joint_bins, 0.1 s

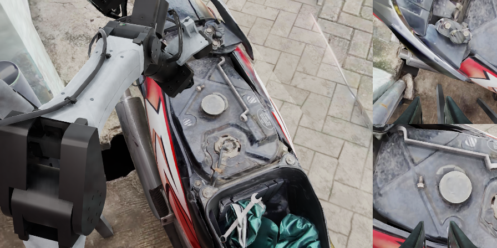R joints 54 123 107 -45 21 34, 356 184 335, 55 15 -82, 26 -97 -1, 22. L joints 29 81 79 -69 3 9, 268 349 415, 31 12 -94, 34 -94 0, 21. Camera 181 -245 908, 20 48 -85, 92 -38 0

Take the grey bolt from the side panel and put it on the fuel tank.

128 128 128 127 128 128 60 128 128 128 128 128 128 60
